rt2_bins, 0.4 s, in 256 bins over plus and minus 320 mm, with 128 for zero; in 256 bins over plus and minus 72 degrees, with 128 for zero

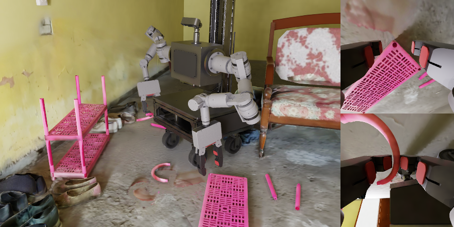R 93 -394 203, 9 51 -85, -95 31 9, 5. L 158 371 116, -15 4 -99, -99 6 15, 106. Camera 1239 1547 1042, -52 -78 -34, -83 56 0

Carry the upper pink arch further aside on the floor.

0 120 91 111 118 143 81 255 128 128 128 128 128 128 0
